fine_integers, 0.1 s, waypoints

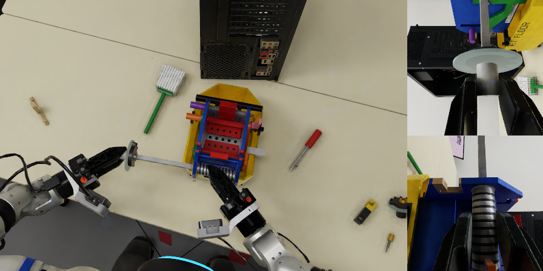R 271 14 168, 60 80 2, -1 -1 100, 21. L 255 186 169, 75 -66 -2, -3 0 -100, 18. Camera 81 -28 942, 31 10 -95, 30 -96 0
27068,1420,16786,6031,18380,18638,2079,25533,18628,16887,-8021,17397,-17112,1780

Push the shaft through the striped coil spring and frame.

27152,1431,16848,6031,18348,18602,0,25842,15673,16673,-8136,17433,-17253,0
